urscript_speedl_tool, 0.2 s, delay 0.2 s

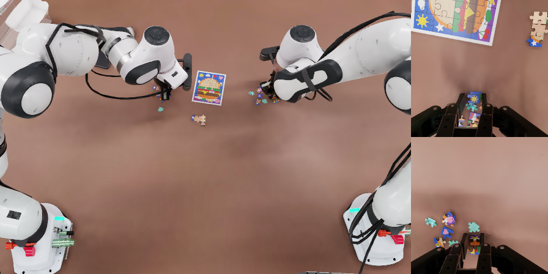R 247 1288 634, -7 100 -2, 97 7 25, 23. L -136 1287 640, 0 100 0, 2 0 -100, 27. Camera 1302, 0 94 34, 100 0 0

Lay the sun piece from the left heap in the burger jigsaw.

speedl(in_tool([0.002, 0.006, -0.001, 0.00, 0.01, 0.01]), a=5) # right
rq_move(214) # right
speedl(in_tool([-0.002, -0.002, -0.012, 0.01, 0.00, -0.04]), a=5) # left
rq_move(205) # left
